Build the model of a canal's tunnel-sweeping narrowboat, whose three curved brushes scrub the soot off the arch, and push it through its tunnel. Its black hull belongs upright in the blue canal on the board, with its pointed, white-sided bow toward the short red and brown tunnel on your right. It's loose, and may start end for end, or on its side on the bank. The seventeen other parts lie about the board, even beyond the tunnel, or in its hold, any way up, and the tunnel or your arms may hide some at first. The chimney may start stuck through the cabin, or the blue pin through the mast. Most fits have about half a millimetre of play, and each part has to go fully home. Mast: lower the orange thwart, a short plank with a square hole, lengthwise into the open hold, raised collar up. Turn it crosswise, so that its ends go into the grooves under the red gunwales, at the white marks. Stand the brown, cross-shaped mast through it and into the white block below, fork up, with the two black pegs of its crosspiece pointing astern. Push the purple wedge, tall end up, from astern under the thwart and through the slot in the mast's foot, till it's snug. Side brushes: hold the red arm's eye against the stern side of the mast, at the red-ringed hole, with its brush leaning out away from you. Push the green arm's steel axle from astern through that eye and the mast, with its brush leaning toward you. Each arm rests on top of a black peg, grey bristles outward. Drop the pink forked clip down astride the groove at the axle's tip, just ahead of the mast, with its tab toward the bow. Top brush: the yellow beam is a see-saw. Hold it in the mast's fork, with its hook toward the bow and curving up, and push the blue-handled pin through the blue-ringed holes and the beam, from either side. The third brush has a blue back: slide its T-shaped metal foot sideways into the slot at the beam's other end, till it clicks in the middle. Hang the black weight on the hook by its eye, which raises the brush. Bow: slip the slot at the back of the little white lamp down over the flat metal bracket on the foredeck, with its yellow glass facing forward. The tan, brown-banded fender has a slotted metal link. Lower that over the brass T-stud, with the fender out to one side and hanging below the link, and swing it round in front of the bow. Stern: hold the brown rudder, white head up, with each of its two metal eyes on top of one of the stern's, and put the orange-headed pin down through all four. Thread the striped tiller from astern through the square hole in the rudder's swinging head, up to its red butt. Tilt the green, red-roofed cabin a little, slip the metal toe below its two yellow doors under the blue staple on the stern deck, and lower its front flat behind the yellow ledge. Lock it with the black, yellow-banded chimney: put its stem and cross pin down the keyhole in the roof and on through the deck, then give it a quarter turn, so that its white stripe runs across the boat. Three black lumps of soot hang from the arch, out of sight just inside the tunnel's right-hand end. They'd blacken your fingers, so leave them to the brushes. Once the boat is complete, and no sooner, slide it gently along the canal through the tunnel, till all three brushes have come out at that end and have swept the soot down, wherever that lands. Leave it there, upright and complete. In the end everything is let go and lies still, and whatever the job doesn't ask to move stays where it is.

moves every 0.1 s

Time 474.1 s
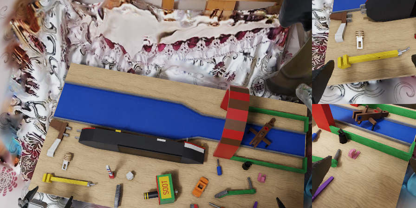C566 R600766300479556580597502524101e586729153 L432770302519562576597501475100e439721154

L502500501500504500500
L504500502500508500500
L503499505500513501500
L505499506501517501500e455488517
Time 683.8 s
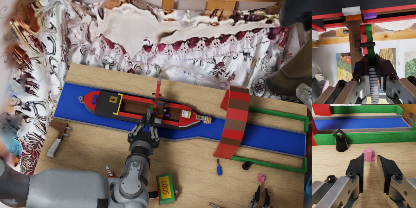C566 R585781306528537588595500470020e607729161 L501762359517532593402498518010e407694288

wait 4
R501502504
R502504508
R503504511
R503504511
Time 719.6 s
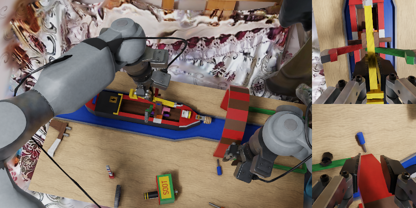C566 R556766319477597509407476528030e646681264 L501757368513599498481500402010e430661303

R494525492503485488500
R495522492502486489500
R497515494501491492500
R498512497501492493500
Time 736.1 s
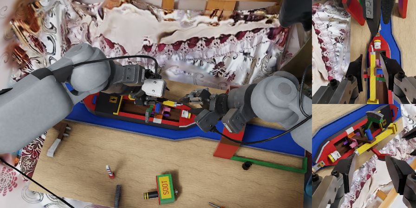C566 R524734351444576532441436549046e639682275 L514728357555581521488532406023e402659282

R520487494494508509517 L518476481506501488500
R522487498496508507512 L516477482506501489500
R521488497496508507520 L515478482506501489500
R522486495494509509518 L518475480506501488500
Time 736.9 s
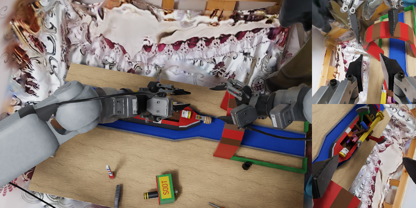C566 R542723349435567535470434569087e651683256 L527707345577554533501551414023e391668270

R524489498495508508500 L517477481506501489500
R526487497494509509500 L517474481506500487500
R525490499495509507500 L515479481505501489500
R524490499495509507500 L515479482505501489500
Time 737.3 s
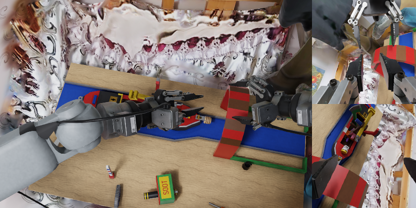C566 R551717348432563538486438577088e654683246 L534697340585538537510558419023e389671266

R525489498494509509500 L516475482507501487500
R523491499495508508500 L513481483505501490500
R523491499495509508500 L513482483505501490500e499515498
R525489498493510510500 L516475483508500486500e500518501
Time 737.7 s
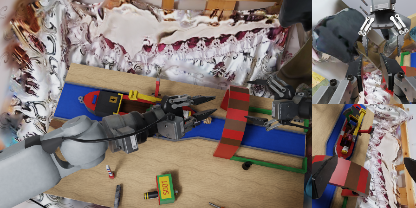C566 R560712347429557541503444583088e656682237 L539687334590519540520563425023e388675266

R520492500495508507500 L512484485505500490500
R519493500495508507500 L512487484504501490500
R520490497493510510500 L514478485508501485500
R522492499493511509500 L514483484507501486500
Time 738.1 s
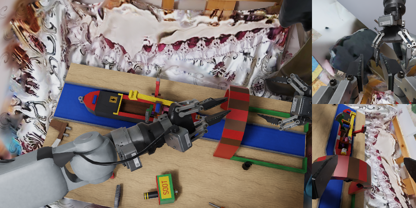C566 R569708347428552546521453586088e657680230 L544678329591497541532566432023e389680267

R516495499495509508500 L510491487504501490500
R507498499497504504500 L498499499500499494500
R503502499 L488505510496496497500
R499502500 L477510517493492499500
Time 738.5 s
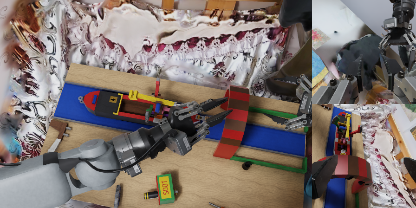C566 R572706346428549548528457586088e657680226 L542677330589490545540563433023e389682267

L471513518492491499500
L470515516492492498500e488509474
L481511510495495499500e493509484
L481512506495494499500
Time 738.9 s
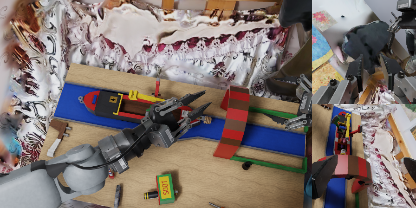C566 R571706346428550548528457586088e657680226 L532682336584493554548555432023e385684258

L475516505494493498500
L469522507492492499500
L480516504494495500500
L481516501495495499500
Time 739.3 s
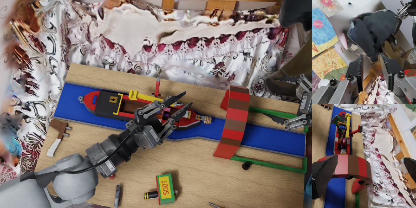C566 R571707346428550548528457586088e657680226 L522688338578496562556549433023e382684250

L476521500494493498500
L471528500493492499500
L482519498495495499500
L482519497495495499500
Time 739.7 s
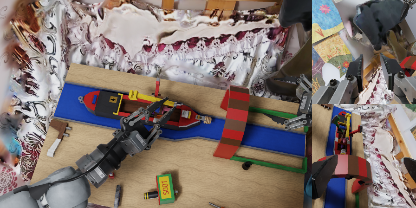C566 R571707346428550548528457586088e657680226 L513696339572499569563543435023e380682242

L478522495494494499500
L473529495493493499500
L483520495495496499500
L484521494495496499500
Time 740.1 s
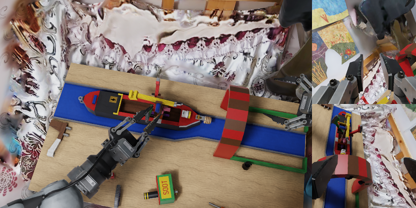C566 R571707346428550548528457586088e657680226 L504704337566503575569537437023e379681235

L480523492495494499500
L476530491493493499500
L485521492495496499500
L485522492495496499500
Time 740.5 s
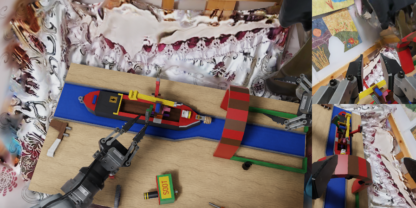C566 R571707346428550548528457586088e657680226 L497713335561507579574531441023e378679229

L481525490494494499500
L477531488493493499500
L486521490495496499500
L487523490495496500500
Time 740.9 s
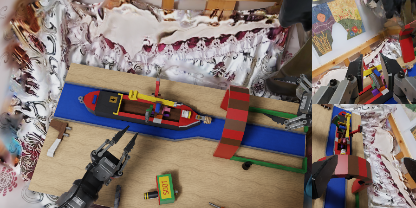C566 R571707346428550548528457586088e657680226 L489722331554511583579526445023e378677225

L483525488495494499500
L480532485493493499500
L488523488495496499500
L489522487495496499500
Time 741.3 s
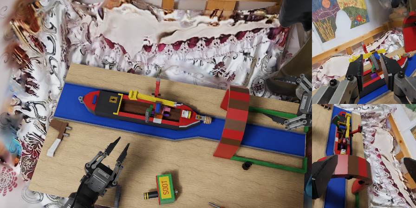C566 R571707346428550548528457586088e657680226 L483732327548516586584521450023e378675224

L484526486494494499500
L482532483493493499500
L488522488495496499500
L490523486494496499500
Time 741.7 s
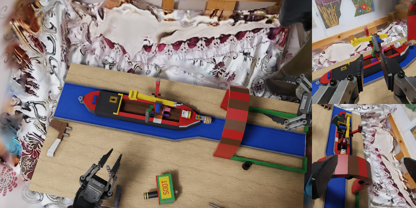C566 R571707346428550548528457586088e657680226 L477741321541521588588516455023e378675224

L487526483494494499500
L487532479493493499500
L492523485495496499500
L494524485494496499500
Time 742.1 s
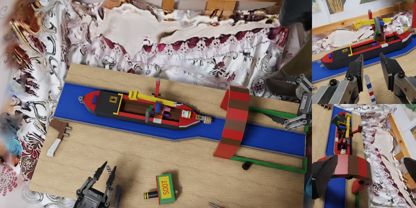C566 R571707346428550548528457586088e657680226 L473750315534527590592511462023e378677227

L492528482494493499500
L492533478492493498500
L496524484494496499500e501512503
L497523485495495499500
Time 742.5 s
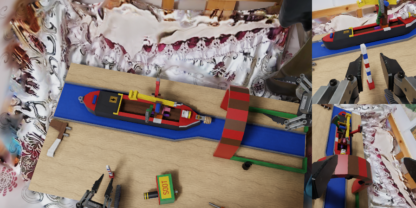C566 R571707346428550548528457586088e657680226 L470761309527534590595507469023e379683231

L498527482494493498500
L499533477492492498500
L500522483494495499500
L504519484494496499500e504520501
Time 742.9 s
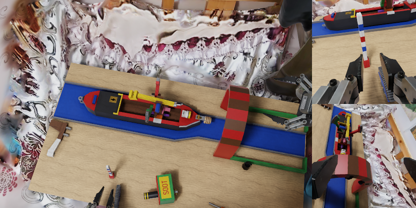C566 R571707346428550548528457586088e657680226 L469770302519541589598502478023e380693234

L504519484494494499500
L506519484494494498500
L505515487496496498500
L503510492497497499500
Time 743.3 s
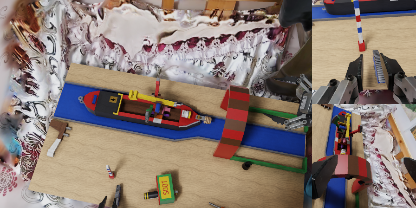C566 R571707346428550548528457586088e657680226 L471777297513546588599499485023e382701235

L503508493497498500500
L504507493498498500500e503512494
L504507493498498499500e503512492
L502506495498498499500
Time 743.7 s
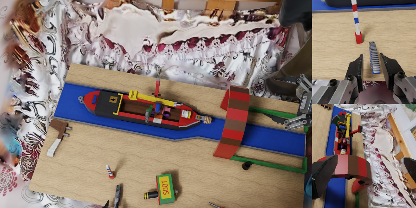C566 R571707346428550548528457586088e657680226 L472780294511549587599498488023e384706234

L501505496498498500500
L501503498
L502503499
L502505500499499500500e502507492
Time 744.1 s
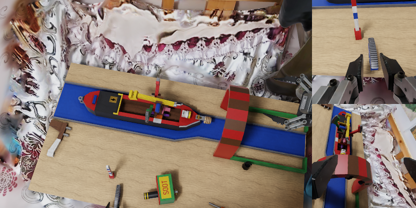C566 R571707346428550548528457586088e657680226 L473781294510550586599497490023e384708234

L502505501e502507490
L501502501
hold
hold
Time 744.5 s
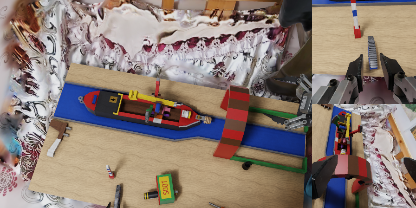C566 R571707346428550548528457586088e657680226 L473782294509551586600497491023e385709232

hold
L501502504
L502504507500500501500
L502504511
L502504512
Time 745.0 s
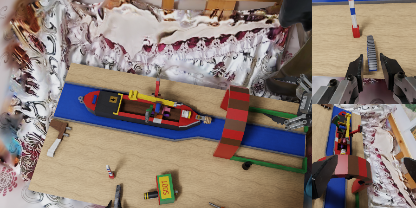C566 R571707346428550548528457586088e657680226 L474784296509551585600498491023e385711233

L501503511500499501500e502506495
L501502509e501505493
L501502505
L500502505
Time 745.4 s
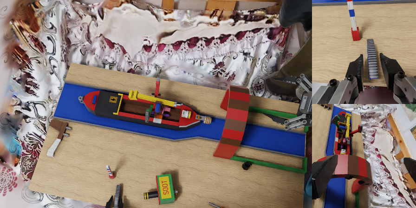C566 R571707346428550548528457586088e657680226 L474785299508552585600499492023e386713232

L500503505
L500502507
L501502507
L500500505501500500477e500501495
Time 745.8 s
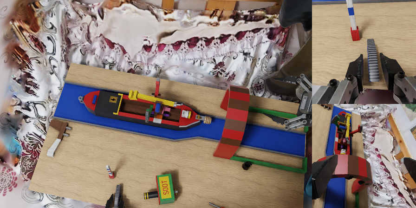C566 R571707346428550548528457586088e657680226 L474786301508552585600499491019e386713232

L500499503501500500477e500500494
L499500500500500500486
L499500500500500500490
L499500500500500500490
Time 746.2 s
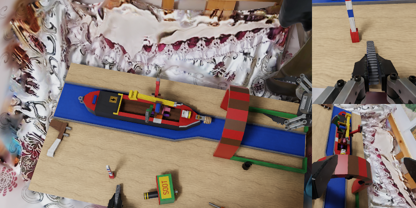C566 R571707346428550548528457586088e657680227 L474786301508551585600499491012e386713231

L499500500500500500490
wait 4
R493504502498500500500 L500493500
R486508505496499500500 L499486500
R476512508495498500500 L501477503500501499490
R472515509494499499500 L502473505500501498490
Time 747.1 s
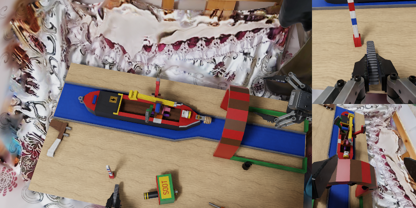C566 R565710349428553544527462589088e657681234 L474781301509552585600498491012e385709230

R472515508494499499500 L503472507
R472514508495498500476 L505472514501501497490e495486496
R471515510495499500476 L507470522501502496490e495486498
R470517510494499500482 L507467526501501496490
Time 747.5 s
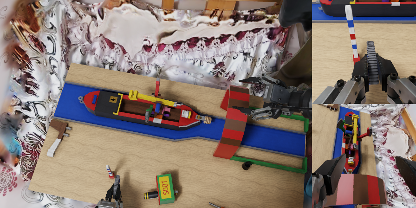C566 R553716352427557539525469592067e654684245 L475771307512552584599494489012e383704230

R482511505497499500495e494510519 L505477518
R484511506497499500478e493511518 L507480521502501497490
R477513509496500500478 L507482526
R468516509495499500484 L508474534502501497490
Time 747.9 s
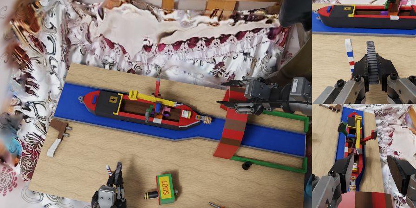C566 R543721355427559535524474594046e651688254 L477765316514552584599491489012e382702232

R482511505497499499500 L507480523502501497490
R483511506497499499480 L505483525502501498490
R478513509496500500480 L505486530500501498490
R470516509495499500486 L504479539502501498490
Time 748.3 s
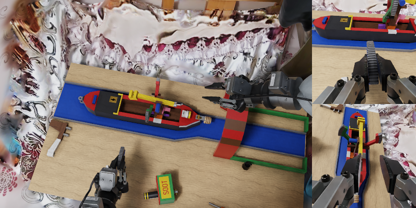C566 R534726358427561531523479595027e646690263 L479760326517552583598488487012e382702235

R483512506497499500500 L503484526
R482512506497499500500 L503486526502501498490e503508503
R478514509496500500500 L506490531e504512505
R470518508495499500500 L503486539501500498490
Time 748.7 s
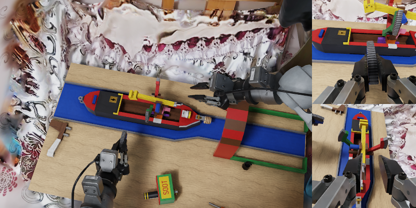C566 R525731360427563527521483596025e640693272 L481756337520552583598485486012e383704237

R483512506497500500500 L503488526
R483513506496500499500 L503489527502500498490
R477516508495499499500 L507492531501501497490
R469518508495498500500 L505489539501501497490
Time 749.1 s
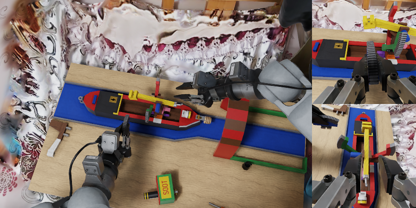C566 R516736363427565522520489597025e634695280 L483753348523551583597482484012e386708242

R484512506497500500500e488495515 L502491526
R485514506496500500500e487494515 L502492524e507512507
R481516508495499499500 L506496523500501498490e509515508
R476517507495499499500 L505496525500500497490
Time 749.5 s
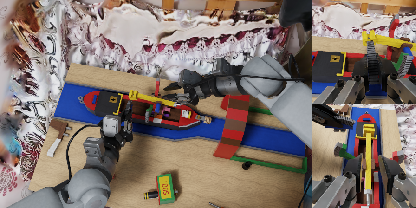C566 R507742365427566518519494598025e627694286 L484751357525550583597480483012e388712246

R487510505497500499500 L501497516
R491509504497500500500 L502496511
R491510503496500500500 L503498509
R489510502497499500500e490492510 L503498509501501499490
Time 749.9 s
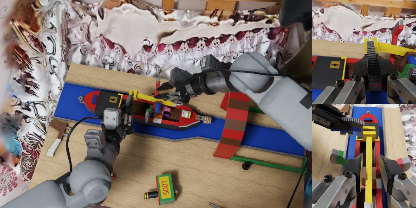C566 R502746366427567514518499598025e622695290 L484751362525550583596479484012e390714248

R492509502497500500500e493489508 L502498508
R496507503 L500498507
R498504502 L501497505
R497503501 L502497502
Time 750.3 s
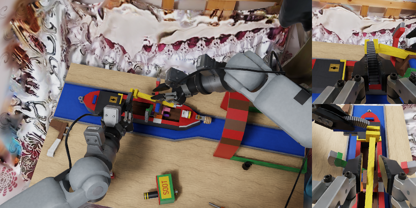C566 R500748367428568513518501598025e620692292 L484751364525550583596479483012e390715248

R496504501 L502498501
R495505500e496492504 L502498501
R495506500e496490505 L501498501
R497505501 L501498501
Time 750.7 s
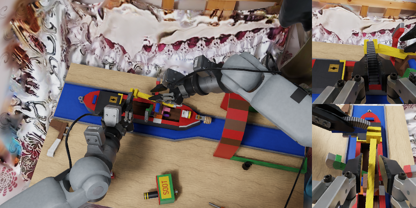C566 R499750367427568513518501598025e619691294 L485751364526550583596479483012e390715249

R498502501 L501498501
hold
hold
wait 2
R497503501500502500500
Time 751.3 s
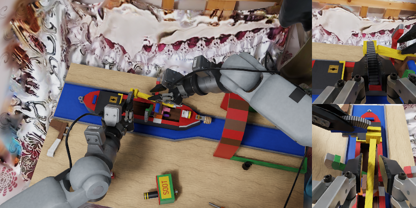C566 R498750368428568514519500598025e618691294 L485750364526549583596479483012e390715249

R494506503500504500500
R490509501499503500500
R490508501499502500500
R493507502e495495504
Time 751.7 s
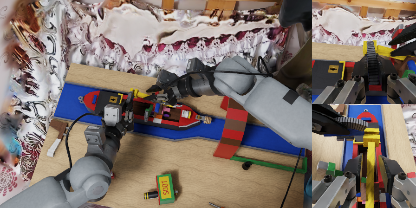C566 R495753369428568516523501597025e616692295 L485750364526549583596479483012e390715249

R495506502500502500500e497492503
R498505502
R497504500
R496503500
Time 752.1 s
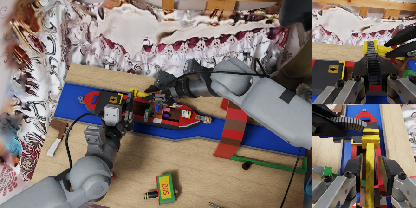C566 R493754369429568518524501597025e615690296 L485750364526549583596479483012e390715249

R496505501
R496506501e496493504
R497505500500500500475e497492503
R501502500500500499475
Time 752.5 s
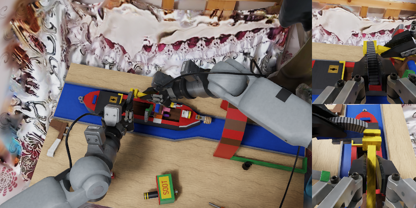C566 R492756369428568517524501597012e614689297 L485750364526549583596479483012e390715249

R501500500500500500485
R501500500500500500491
R500500500500500500491
R500500500500500500491
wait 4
L500500503499501500490
L500500505498503501490
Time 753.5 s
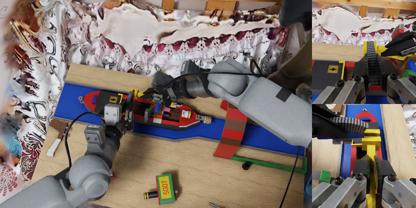C566 R492756370429568517524501597010e614689297 L485751364527550582596479482012e390715249

L500500506499503501490
L499500506499502500490
L499501506498503500490
L499500507498503501490
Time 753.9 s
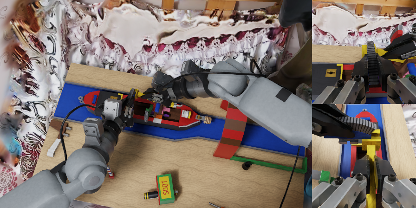C566 R492756370429568517524501597010e614689297 L486750367530552580595479478012e390714250

L498500504
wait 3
L501501500
hold
L501500501
L501499502
